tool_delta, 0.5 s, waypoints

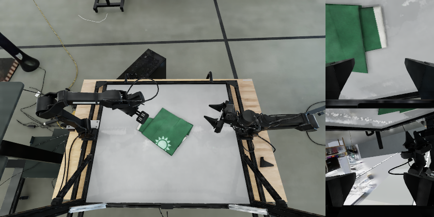R 228 745 325, -88 15 44, -47 -23 -85, 80. L -157 810 336, 25 96 10, -79 15 59, 80. Camera 915, -2 91 42, 100 2 0

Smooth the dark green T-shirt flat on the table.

L494505561478528482500
